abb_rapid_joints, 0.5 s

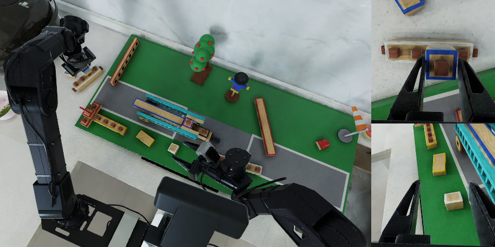R joints 47 115 -38 -65 27 -12, 263 63 132, 17 95 -28, 94 -24 -23, 53. L joints 22 123 -107 42 12 -47, 439 536 79, 13 37 -92, 92 -38 -2, 31. Camera 179 19 740, 27 10 -96, 35 -94 0
T_ROB_R: MoveAbsJ [47.5,115.2,-38.1,-64.9,26.8,-11.6], vmax, fine, tool0;
T_ROB_R: g_MoveTo 52.8;
T_ROB_L: MoveAbsJ [21.6,122.6,-107.3,42.2,11.7,-47.0], vmax, fine, tool0;
T_ROB_L: g_MoveTo 31.0;

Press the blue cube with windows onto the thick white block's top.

T_ROB_R: MoveAbsJ [43.0,123.5,-34.4,-74.3,31.0,-22.4], vmax, fine, tool0;
T_ROB_R: g_MoveTo 53.7;
T_ROB_L: MoveAbsJ [21.6,122.5,-107.2,42.1,11.7,-47.0], vmax, fine, tool0;
T_ROB_L: g_MoveTo 0.0;
